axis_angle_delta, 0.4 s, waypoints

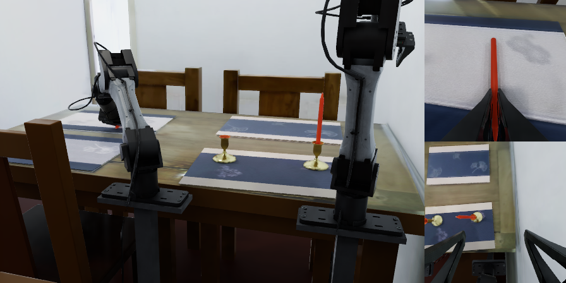R 278 -276 310, 50 0 -87, 0 -100 -1, 98. L 550 589 15, 74 14 -66, 18 -98 -1, 11. Camera -792 -149 409, 92 25 -30, 26 -96 1

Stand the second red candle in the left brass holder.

right position: 0.0 0.0 0.0
left position: -1.1 -1.2 2.1; rotation: -0.64 0.53 0.55 2.0; gripper: 0.0
